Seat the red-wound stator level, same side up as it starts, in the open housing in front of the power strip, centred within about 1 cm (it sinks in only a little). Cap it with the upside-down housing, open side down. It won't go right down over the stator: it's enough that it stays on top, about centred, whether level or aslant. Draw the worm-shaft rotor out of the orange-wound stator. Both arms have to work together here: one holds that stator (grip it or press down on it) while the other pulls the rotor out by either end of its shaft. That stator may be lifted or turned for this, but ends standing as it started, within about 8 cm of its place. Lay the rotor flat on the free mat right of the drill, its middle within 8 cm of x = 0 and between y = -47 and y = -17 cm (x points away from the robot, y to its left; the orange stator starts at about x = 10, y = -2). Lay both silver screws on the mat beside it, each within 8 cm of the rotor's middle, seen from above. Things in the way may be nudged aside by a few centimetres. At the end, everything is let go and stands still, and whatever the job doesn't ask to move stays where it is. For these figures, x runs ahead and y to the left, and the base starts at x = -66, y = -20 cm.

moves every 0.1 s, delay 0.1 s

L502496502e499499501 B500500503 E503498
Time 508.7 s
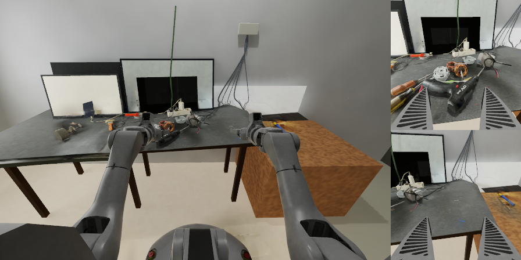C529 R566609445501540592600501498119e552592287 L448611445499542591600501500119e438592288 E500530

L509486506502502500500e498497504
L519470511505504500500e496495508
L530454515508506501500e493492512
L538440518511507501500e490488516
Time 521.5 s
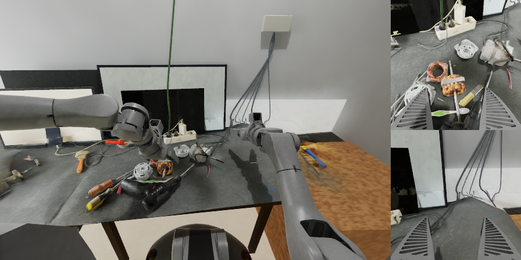C529 R567605444502540592600501498119e552588286 L466615390507584554599500487119e393511303 E500530

hold
hold
hold
hold
L499500502501493500470
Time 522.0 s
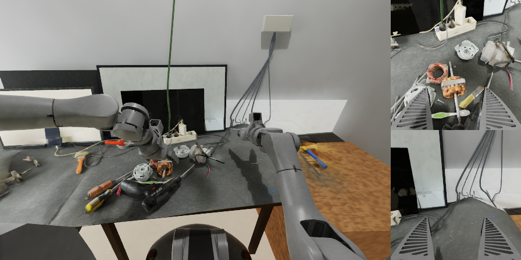C529 R567605444502540592600501498119e552588286 L466615389507584554599500487119e394510304 E500530

L498499504501485500470
L502509506500487500488e529473527
L503499526504491500500e528482524
L503510528503496500500
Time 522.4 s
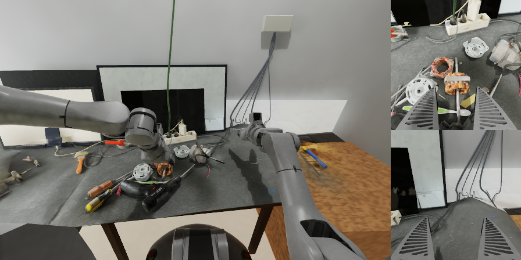C529 R567605444502540592600501498119e552588286 L465619390498584554600500503087e400506310 E500530

L501523522
L500522514
L500516508e515496511
L501509505e514490509
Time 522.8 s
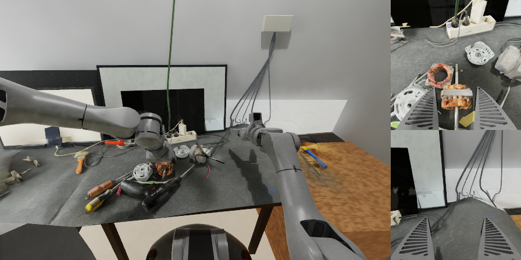C529 R567605444502540592600501498119e552588286 L464627397496584555600501506088e406507315 E500530

L503497510
L502497507
L500500502
hold
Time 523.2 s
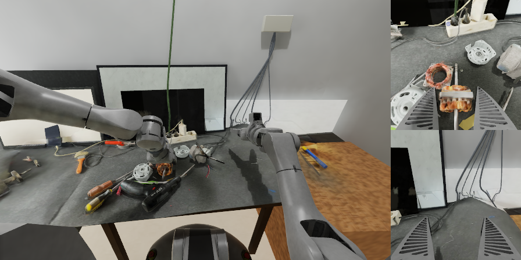C529 R567605444502540592600501498119e552588286 L465628399496583555600501505088e409505317 E500530

hold
L501500501500500500460
L501499501500500500460
L501499501500500500460e509488503
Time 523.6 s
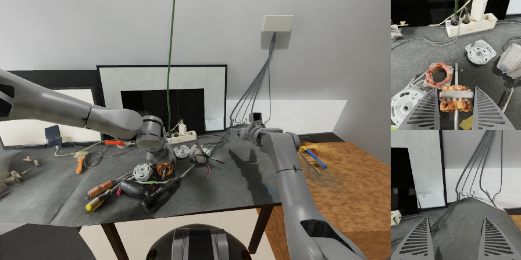C529 R567605444502540592600501498119e553588286 L465628399496583555600501505079e409504317 E500530

L500499501500500500460e510485504
R491498489500493496460 L501497503500500500460
R482496478501486491460 L501498502
R481499472500483489460 L501485502505501500490
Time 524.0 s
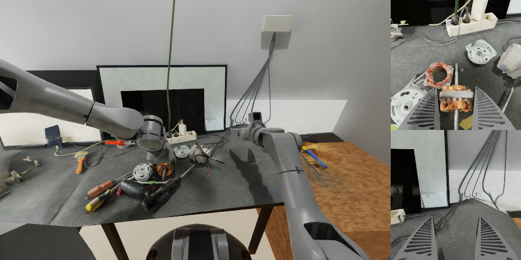C529 R564603441497539592600497505087e556589284 L465628399496584555600501506079e411500318 E500530

R483500471500483488460 L501471502509502500490e497482493
R483499472500483488466 L503470502508505500490e496476490
R481499472500483489489 L508470506507510499490
R481498472500483489500 L509478504505515499490
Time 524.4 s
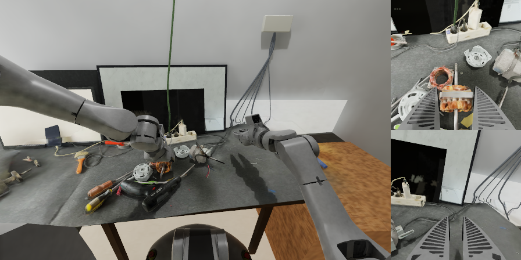C529 R556601430480540589594482529030e571593276 L465620398499579561600501500079e409495315 E500530

R480498472501483489500 L506487499502518500490
R480496473501483489500 L506488499501519500490e487485483
R479497472501482489500 L505488501501518500490e489486484
R478496473501482489500 L504486503501518500490
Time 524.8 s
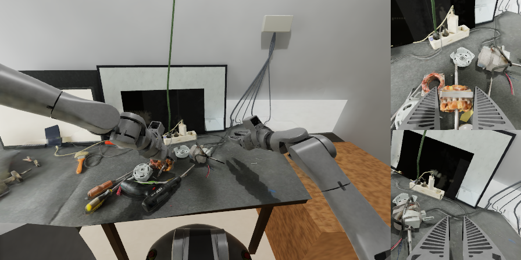C529 R547600419466544583581469550030e585591272 L469617396516578561597500475079e404491309 E500530

R477497474501483489500 L503488502501518500490
R476496476501484489500 L502489502501518500490
R476495478501483489500 L503489502501518500490
R476494480502484490500 L502490501501518500490
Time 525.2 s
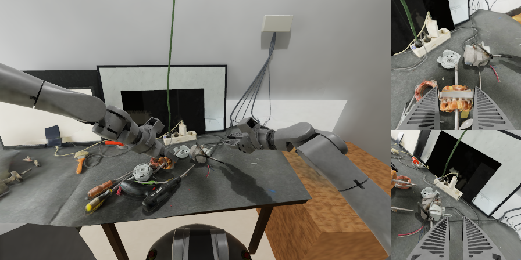C529 R537599408453550573561458567030e597586271 L471613395532578554586499449079e401487304 E500530

R476494482502485490500 L503490501501518500490
R473496483502485490500 L503490501501518500490
R473494486502485490500 L503491501501519500490
R472495487502485491500 L503492500501519501490
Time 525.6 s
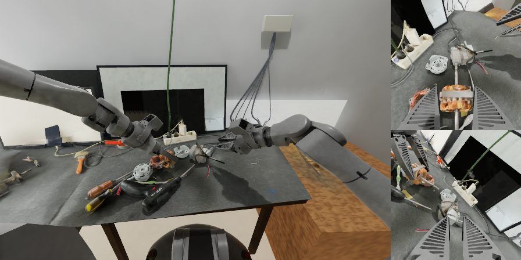C529 R525599400445556562538451578030e603581275 L474610393546577543569499427079e400485303 E500530

R472493490503486491500 L504491501501518500490
R471495490502486491500 L505491500501518500490
R471494490502486491500 L504493500501518500490
R471493491503486491500 L506493499501519500490
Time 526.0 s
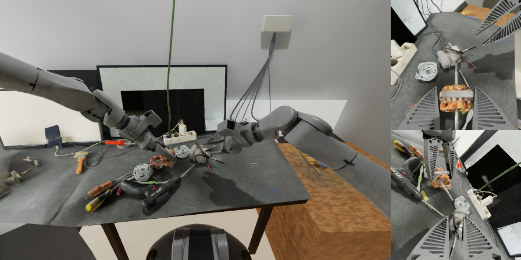C529 R513600394441563550514447583030e604576283 L475607392556577530547500412079e403485305 E500530

R470493491502486492500 L506494499500519500490
R473493492502488493500 L506495499500517500490
R477492494502490494500 L504496500501514500490
R484494496502493496500 L503498499501509500490
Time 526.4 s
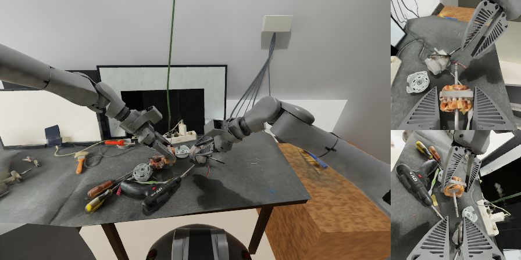C529 R502599389440569540493445583030e601572292 L477604391562577515523500403079e408487311 E500530

R490495499502495498500e502488511 L502499500500505500490
R495499499e504490507 L502500500
R501497503 L502500501
R501498502
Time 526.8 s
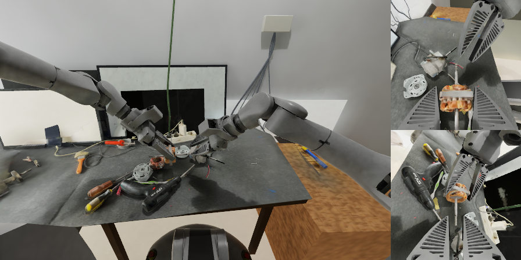C529 R498598388440570538486444582030e601569296 L478604390563577511517500401079e410488313 E500530

hold
hold
hold
hold
hold
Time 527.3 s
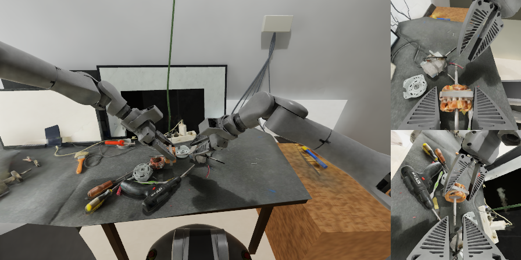C529 R498598388440570538486444582030e600569296 L478604390563577510517500401079e411488313 E500530

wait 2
R488514505499501500500
R477527511
R479522512
R485513510
R491507507
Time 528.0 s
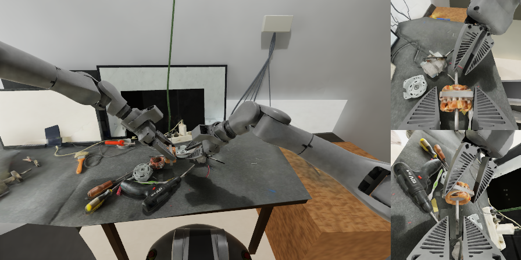C529 R492606391440571537487446583030e596571298 L478604390563577510516500401079e411488313 E500530

R494503504
R497500503
hold
R500499501500500500471
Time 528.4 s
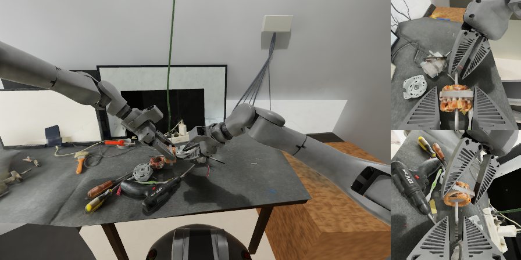C529 R490608392440571537487445583030e594572298 L478604390563577510516500401079e411488313 E500530

R500500501500500500471
R500500500500500500490
R500500500500500500494
R500500500500500500494
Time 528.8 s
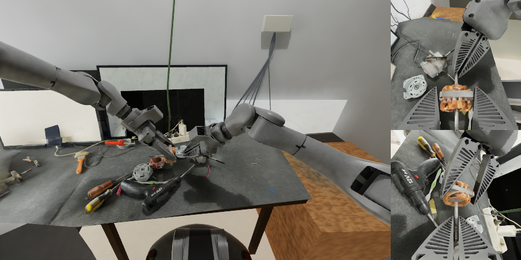C529 R490608393440571537487445583007e594572298 L478604390563577510516500401079e411488313 E500530

R500500500500500500494
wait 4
R510499502
R521499504
R534500506
R541501508
R549501509
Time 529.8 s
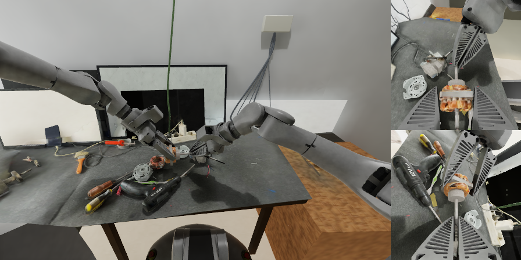C529 R498608394440571537487445583007e599570296 L478604390563577510516500401079e411488313 E500530

R553501509
R554504506
R553507502
R551513491
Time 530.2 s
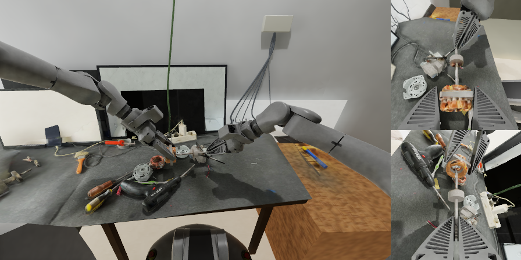C529 R518608397440571537486445583007e608567290 L478604390563577510516500401079e411488313 E500530

R550518483
R548525475500501499494 L499502502500492500490
R546527471 L498505504499485501490
R541532471499500498494 L499504502498482501490
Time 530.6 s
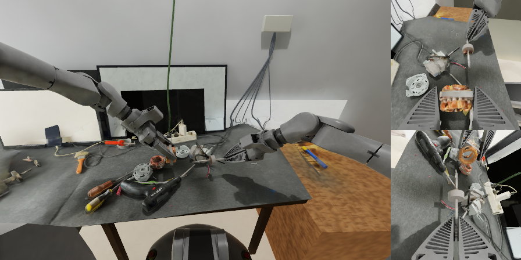C529 R538615390440570538487444582007e619563278 L478605392561577515524500403079e409487311 E500530

R537535475 L499503503499482501490
R528534482 L499504502499482501490
R520533487 L499504501498482500490
R511524492 L499505501498482500490
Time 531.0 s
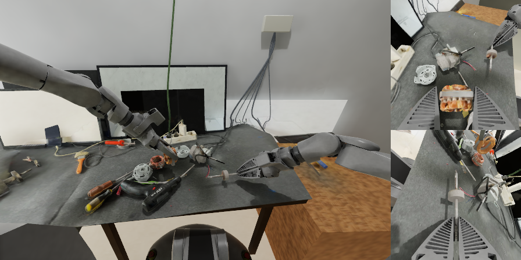C529 R550628381441572538486445582007e625560267 L477607394554579530549499413079e406484307 E500530

R506518494 L499504502499482501490
R502509498e495510496 L500504501499482501490
R500505499e494511497 L500505500498482501490
R498502499 L500506501498482501490
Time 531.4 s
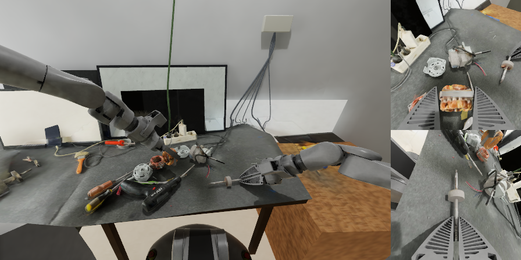C529 R553634380442572538486445582007e624562265 L476609396543580542571499430079e405483306 E500530

L500508500498482501490
L501508499498483501490
L502507500499483501490
L502508500499482501490
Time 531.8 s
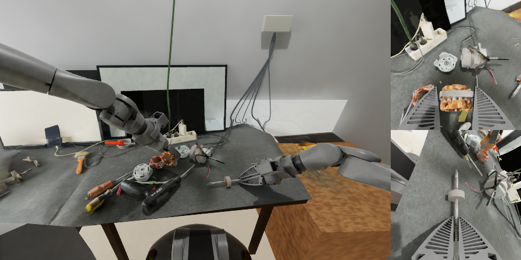C529 R552634380441572538486445583007e623563265 L474611398529581551588499452079e406484308 E500530

Re496506498 L502508500498482501490
Re496507497 L501508500498483501490
R498502499 L501509500499483501490e511511513
L501510500499482501490e514511515
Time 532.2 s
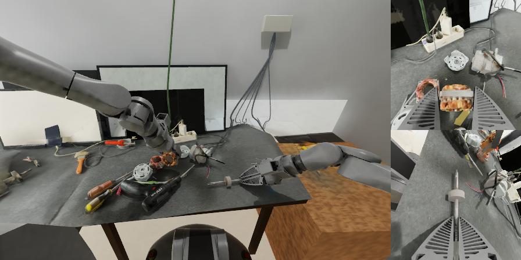C529 R553634380441572538486445583007e622565265 L474613400513582556597500478079e411486312 E500530

L501511499498482500490
L502514499498486500490
L500518501499488501490
L499522500499493501490e523505513
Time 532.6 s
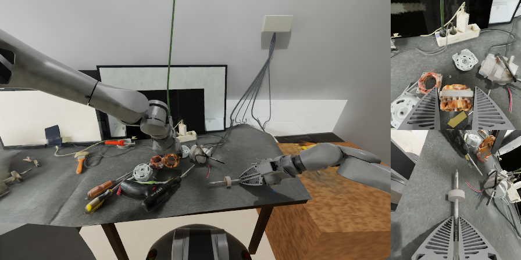C529 R552634380441572538486445583007e622565265 L473617400500583556600500501079e417490318 E500530

L501523499e521502511
L503512502
Re497506498 L503506503
Re497506498 L501505500
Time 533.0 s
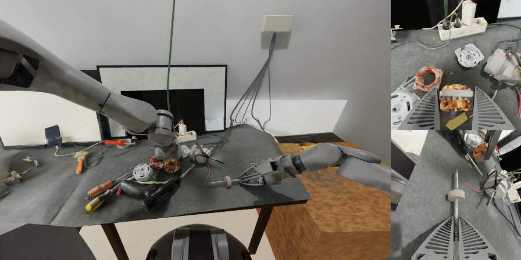C529 R553634380441572538486445582007e622565265 L473624400497583555600500505079e424492321 E500530

R499501499 L500502499e506497501
R499500499 Le505496501
L502497502
L502498501
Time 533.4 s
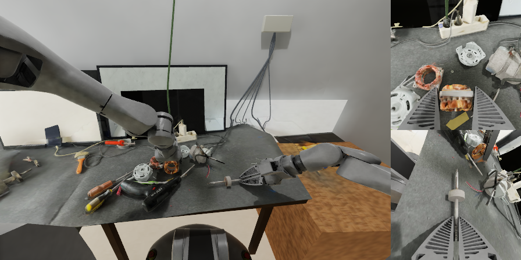C529 R553634380441572538486445582007e621567264 L473626400496584555600501505079e425492322 E500530

L502499501
L502499501
L502499501
L502499501
L502498501
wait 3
R500500500500500500518 L500501500
R500500500500500500518 L500504500500499500490
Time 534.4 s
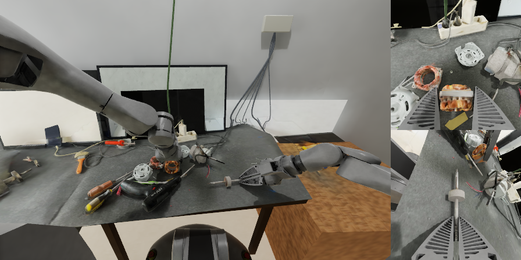C529 R552634380441572538486445582008e621567264 L473625400497583555600501505079e426492322 E500530

R500500500500500500515 L500506500
L499507499e510498503
R511487495 L499505498500499500514e511494502
R521475489499501500500 L501499501501500500511
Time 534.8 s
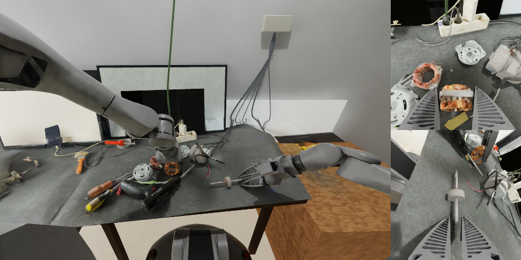C529 R553633379441572538486445583023e621566264 L473627400497584555600500506079e427492323 E500530

R500500500500500500500 L500500500500500500510 B500500500
R500500500 L500500500500500500500
R501489502
R505491502 L499501499
